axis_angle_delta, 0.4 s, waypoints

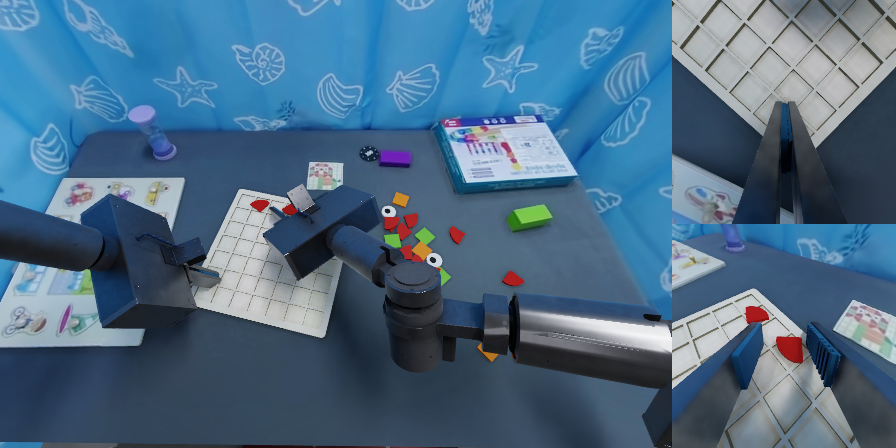R 485 127 23, 64 51 -57, 62 -78 0, 39. L 355 237 19, 18 -29 -94, -87 -50 -1, 0. Camera 199 48 468, 50 -1 -87, 1 -100 1

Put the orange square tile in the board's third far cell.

right position: 0.0 0.0 1.4; rotation: 0.41 0.14 -0.90 0.7; gripper: 4.0
left position: -0.1 0.0 0.0; rotation: 0.44 0.84 -0.31 0.1
